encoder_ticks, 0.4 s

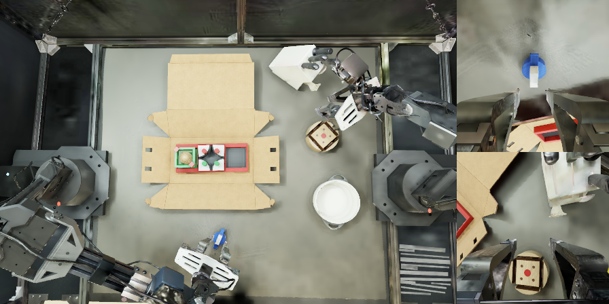R joints -47 -20 51 21 29 -13, 205 -216 118, 24 50 -83, 68 -70 -22, 44. L joints -33 26 3 24 68 72, -155 53 63, 34 -15 -93, 39 92 -1, 29. Camera 4 4 860, 10 3 -99, 2 -100 -3
1514,1815,2631,2289,2373,1903,44,1671,2344,2077,2322,2825,2871,29

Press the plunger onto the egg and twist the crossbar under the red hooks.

1394,1830,2574,2190,2531,1969,44,1671,2344,2080,2322,2824,2868,28
